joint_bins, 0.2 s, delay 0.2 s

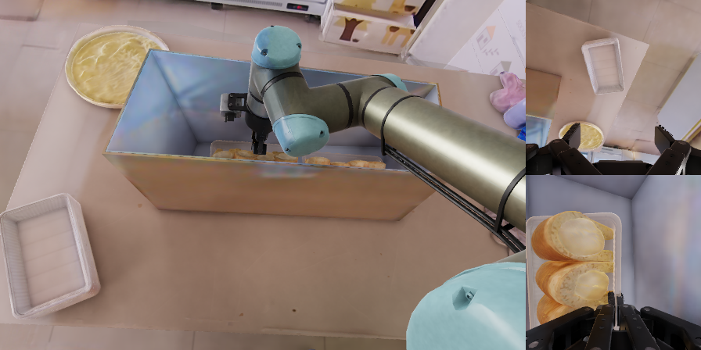R joints 94 -62 96 -126 -90 110, 616 -127 67, 2 0 -100, 97 -25 2, 4. L joints 72 -126 113 -104 -82 -15, 379 364 422, 47 1 -88, -1 100 0, 88. Camera 255 38 745, 37 -21 -90, -24 -96 13

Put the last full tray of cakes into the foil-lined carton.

128 128 128 129 128 128 57 128 128 128 128 128 128 255
